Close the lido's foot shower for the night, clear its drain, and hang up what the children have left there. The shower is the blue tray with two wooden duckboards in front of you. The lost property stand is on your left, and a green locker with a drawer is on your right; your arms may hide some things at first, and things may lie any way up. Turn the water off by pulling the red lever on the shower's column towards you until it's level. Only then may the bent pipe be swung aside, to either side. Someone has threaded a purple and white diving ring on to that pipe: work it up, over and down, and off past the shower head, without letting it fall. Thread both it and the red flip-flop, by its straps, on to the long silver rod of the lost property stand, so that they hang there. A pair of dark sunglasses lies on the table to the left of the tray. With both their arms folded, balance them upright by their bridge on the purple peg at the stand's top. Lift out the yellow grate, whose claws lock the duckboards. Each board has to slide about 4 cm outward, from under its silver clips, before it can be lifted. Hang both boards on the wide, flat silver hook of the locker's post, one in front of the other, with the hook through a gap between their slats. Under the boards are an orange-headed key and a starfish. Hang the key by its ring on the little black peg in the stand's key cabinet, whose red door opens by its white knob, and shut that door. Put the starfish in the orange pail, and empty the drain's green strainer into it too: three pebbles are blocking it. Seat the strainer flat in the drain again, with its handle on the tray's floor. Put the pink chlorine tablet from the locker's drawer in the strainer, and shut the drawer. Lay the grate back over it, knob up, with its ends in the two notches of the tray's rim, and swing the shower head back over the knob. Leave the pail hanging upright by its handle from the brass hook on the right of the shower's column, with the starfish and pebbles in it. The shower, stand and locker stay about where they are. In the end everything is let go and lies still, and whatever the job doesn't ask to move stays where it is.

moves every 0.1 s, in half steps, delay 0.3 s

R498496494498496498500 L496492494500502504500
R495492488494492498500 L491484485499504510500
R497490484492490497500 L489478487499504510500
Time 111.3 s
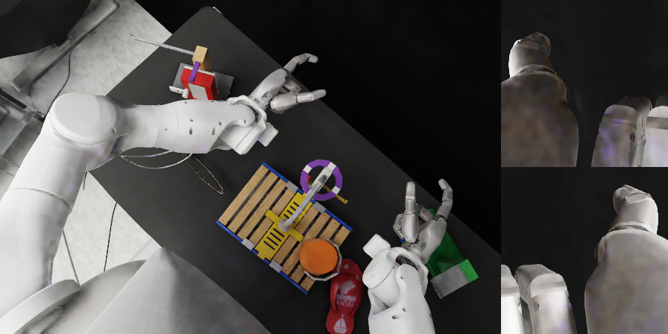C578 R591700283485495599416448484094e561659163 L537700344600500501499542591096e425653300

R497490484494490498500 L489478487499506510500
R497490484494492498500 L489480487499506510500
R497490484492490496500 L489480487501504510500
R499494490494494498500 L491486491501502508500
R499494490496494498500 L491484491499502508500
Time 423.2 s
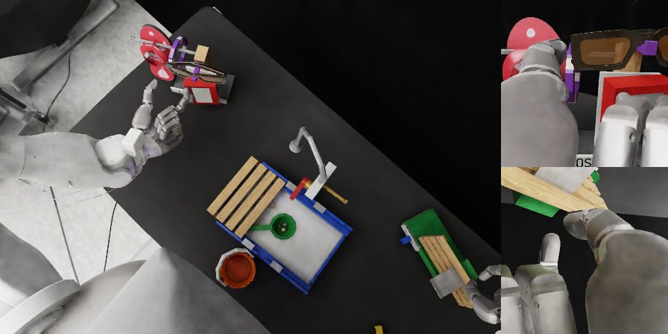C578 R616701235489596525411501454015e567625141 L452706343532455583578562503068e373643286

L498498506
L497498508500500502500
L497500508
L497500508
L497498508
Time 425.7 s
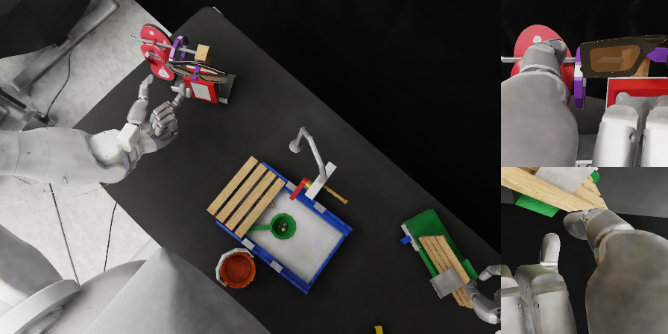C578 R616701235489596525411501454015e567625141 L449704344534456583577563502069e372639286

L495488480
L493486478
L493488482
L495494492
hold
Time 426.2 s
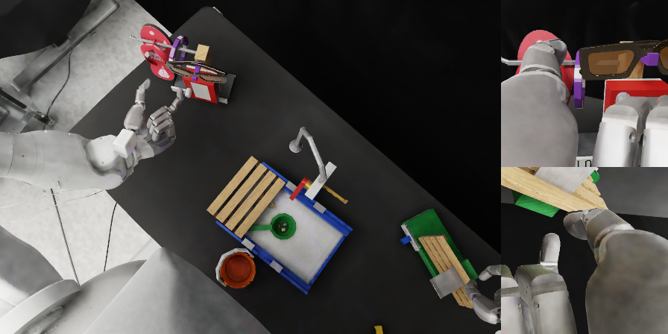C578 R616701235489596525411501454015e567625141 L449701339534456583577563502069e371636286

hold
hold
R488500503500498500500
R478502507502494500500
R476502506502492500500
R474502506502492500500
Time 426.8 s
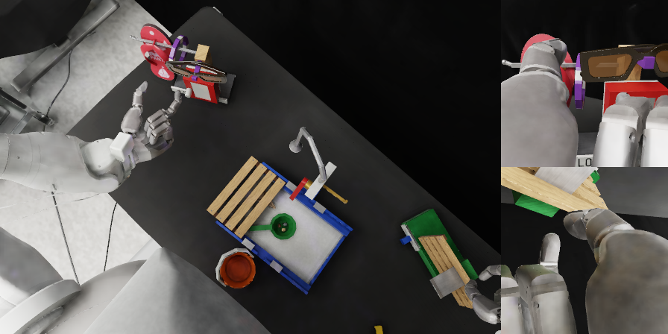C578 R615701235488596524411501454015e567625141 L448701338534456583577564502069e370635286

R474502506502492500500
R476502506500492500500
R475502508500492500500
R473502508502492500500
R484500505
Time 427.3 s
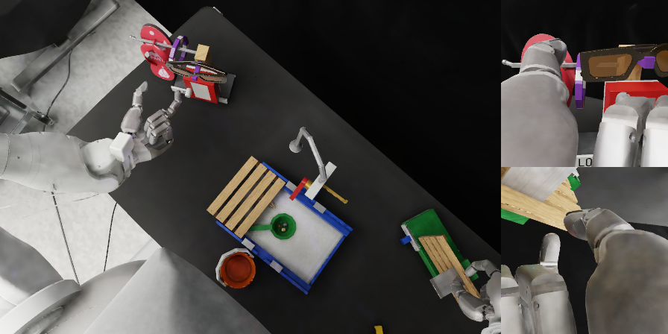C578 R608701237486596525415502447015e566625140 L448701338534456583577564502069e370635286

R484502503502496500500
R478504507502494500500
R474506506502492500500
R474506506502492500500
R476506506500492500500
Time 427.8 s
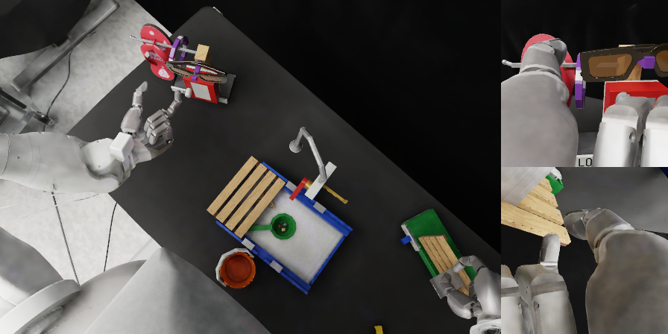C578 R602702239485595526418502443015e566625139 L448701338534456583577564502069e370635286

R473504508502492500500
R473504508502492500500
R474506506502492500500
R486504505
R486506505500496500500
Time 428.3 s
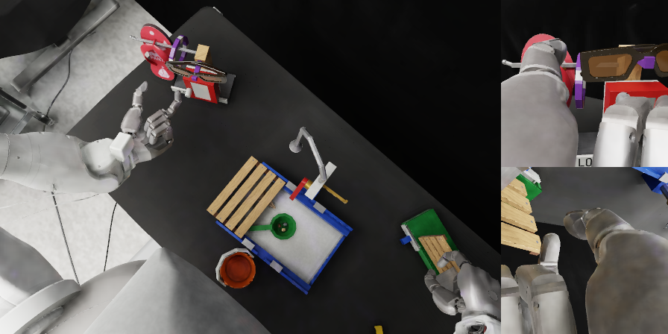C578 R595703241483595526423503437015e566626139 L448701338534456583577564502069e370635286

R478508507502492500500
R476510506502492500500
R476510506502492500500
R475510508502492500500
R473510508502492500500
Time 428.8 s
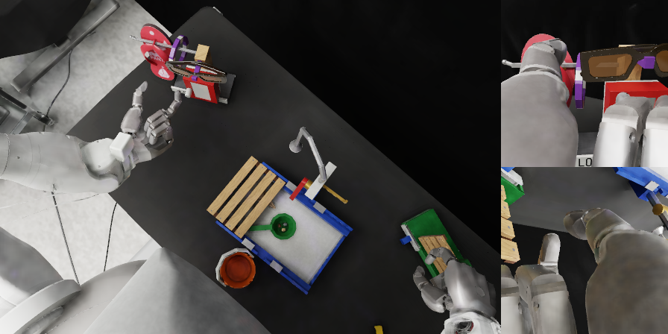C578 R590705242481595526427504432015e566626140 L448701338534456583577564502069e370635286

R473510508502492500500
R476510506502492502500
R486506505
R486506505500494500506
R478510507502492500506
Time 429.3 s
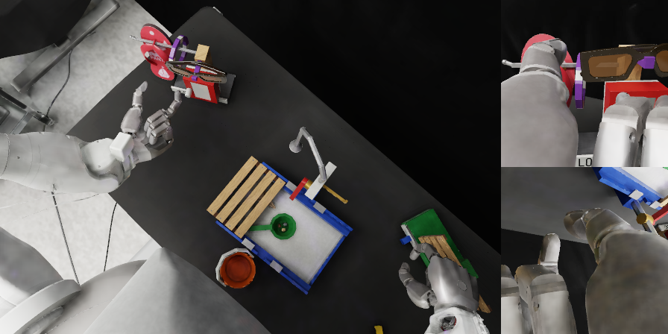C578 R583707245478594526432505427015e567627141 L448701338534456583577564502069e370635286

R475512508502492500500
R475512508502492500500
R475512508502492502500
R476512506502492502500
R475512508502492500500
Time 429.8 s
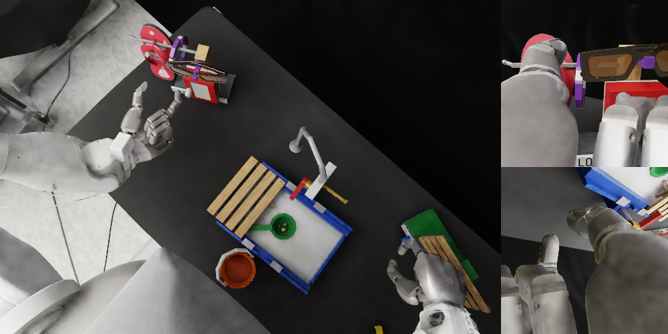C578 R578710246477594526437506423019e567628143 L448701338534456583577564502069e370635286

R475512508502492500500
R484506505502494500500
R484506505500494502500
R477510509502492502500
R475510508502492502500
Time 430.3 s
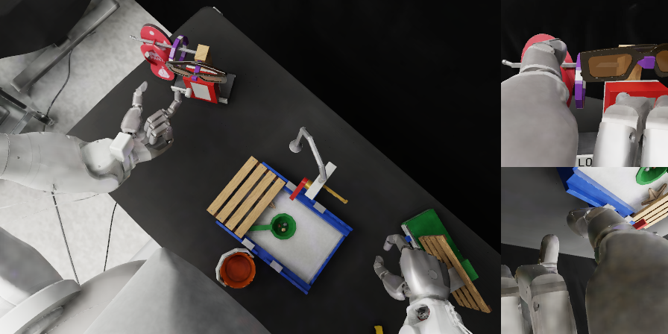C578 R572712248474593526442507419019e568629146 L448701338534456583577564502069e370635286

R475510508502492502500
R475510508502490500500
R475510508502490500500
R475510510504492502500
R473510508502492502500
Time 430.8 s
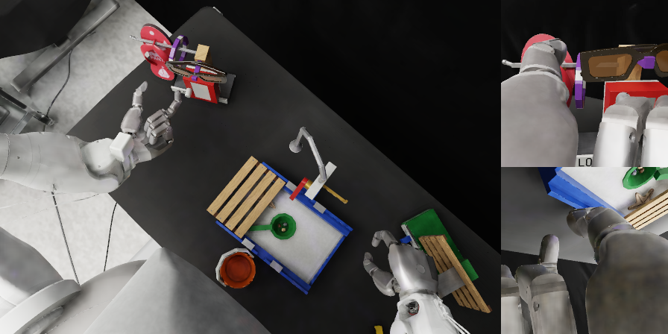C578 R566715251471592525449507415019e568630148 L448701338534456583577564502069e370635286

R484506505
R484506507502494500500
R477508509504492502500
R475510508502492502500
R475510508502492502500
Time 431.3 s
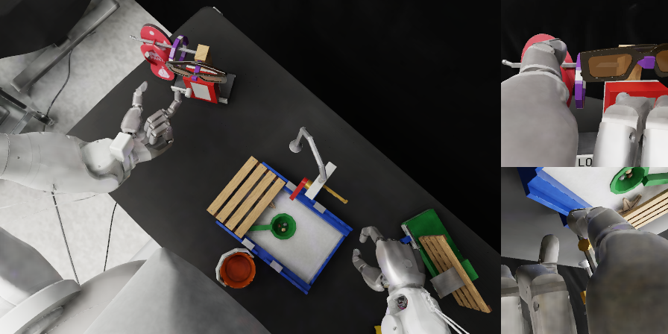C578 R560717253468591525454508412019e569631152 L448701338534456583577564502069e370635286

R473508508502492502500
R473508508502492502500
R475508508504490502500
R475510508504490500500
R484506507
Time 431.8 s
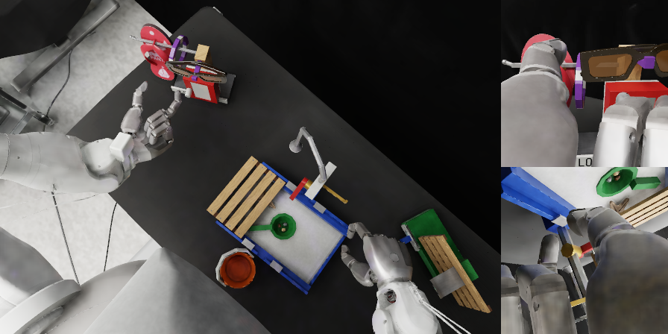C578 R553719255464590525461509409019e569633155 L448701338534456583577564502069e370635286

R484506505502496502500
R478508505502494502500
R474508506502492502500
R474508506502492502500
R474508506502492502500
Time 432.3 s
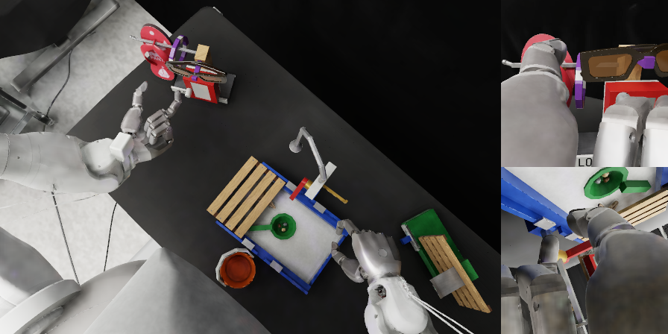C578 R548721257462589524466511406019e569635158 L448701338534456583577564502069e370635286

R474508506504492502500
R474508506504492502500
R474508506502492502500
R484504503
R484506503502494500500
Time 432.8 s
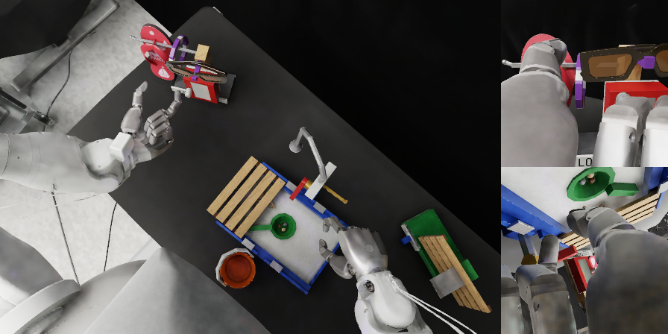C578 R541723258458588523473513405019e568637162 L448701338534456583577564502069e370635286

R476508502504492502500
R472508502502492502500
R474508504502494502500
R474508504504494502500
R472508502504492502500
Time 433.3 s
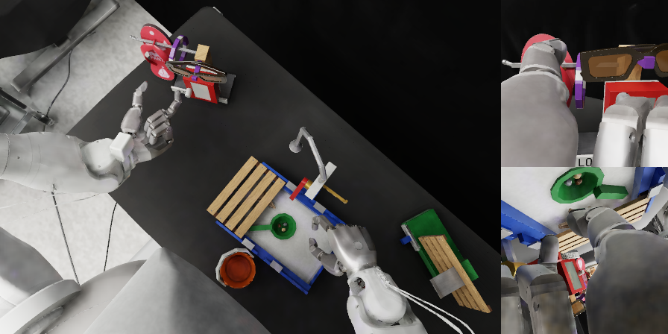C578 R535725259456587522479514403019e568639165 L448701338534456583577564502069e370635286

R472508502502492502500
R474508502502492502500
R484506503
R484504503502496500500
R482506501502494500500
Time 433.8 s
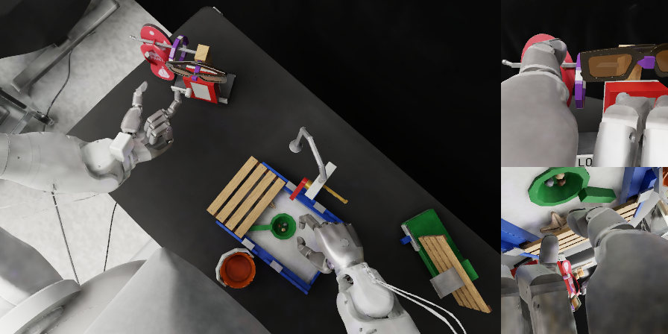C578 R528727260452585521485516402019e567641168 L448701338534456583577564502069e370635286

R482506501502494502500
R482506501
R484504501502496502500
R486504503
R486504503502496500500
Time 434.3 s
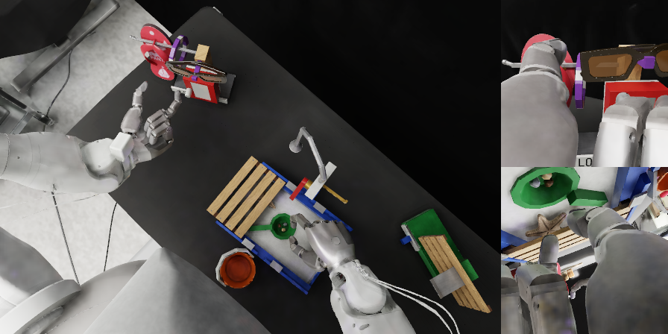C578 R524729260451584521489517402019e567643170 L448701338534456583577564502069e370635286

R488504501
R490502499
R490502501500498502500
R492504501
R492502501502498500500
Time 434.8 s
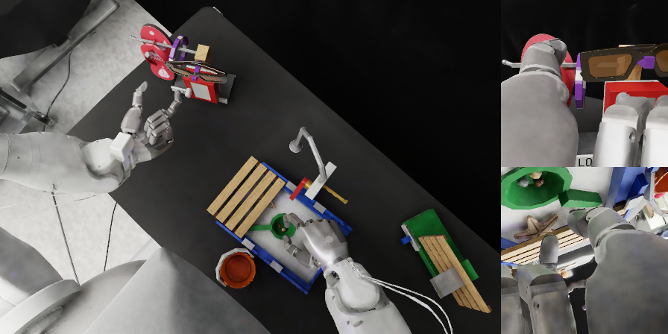C578 R520729261450584520491519402020e566644172 L448701338534456583577564502069e370635286

R492502501
R492502499500498500500
R492502499500496502500
R492502499
R492502501
